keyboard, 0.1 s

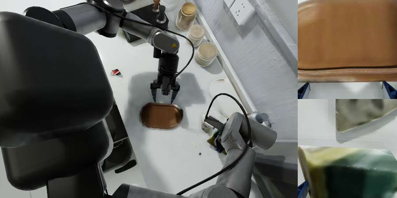R 332 782 8, 10 99 -9, 64 0 77, 85. L 73 812 199, -6 67 -74, -100 0 8, 77. Camera 825, 0 97 25, 100 0 0

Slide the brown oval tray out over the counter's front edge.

R> d4 w3 q1 x41 L> d1 s5 e1 x1
